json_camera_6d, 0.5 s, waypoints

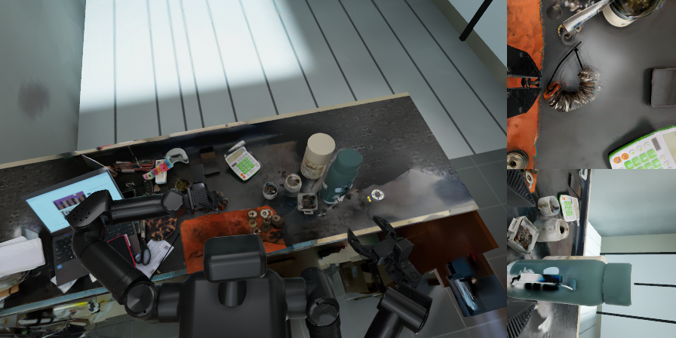R 373 182 1101, -42 -65 64, 90 -37 21, 103. L -160 155 1279, 8 27 96, 96 -27 -1, 11. Camera 1276, 0 -48 -87
{"right": {"position": [0.373, 0.182, 1.101], "rotation": [-0.100, -0.663, -0.742, 0.903, -0.374, 0.213], "gripper": 0.103}, "left": {"position": [-0.160, 0.155, 1.279], "rotation": [-0.259, -0.925, 0.278, 0.962, -0.272, -0.006], "gripper": 0.011}}

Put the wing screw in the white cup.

{"right": {"position": [0.373, 0.182, 1.101], "rotation": [-0.100, -0.663, -0.742, 0.903, -0.374, 0.213], "gripper": 0.103}, "left": {"position": [0.006, 0.090, 1.306], "rotation": [-0.349, -0.822, 0.450, 0.901, -0.426, -0.080], "gripper": 0.000}}
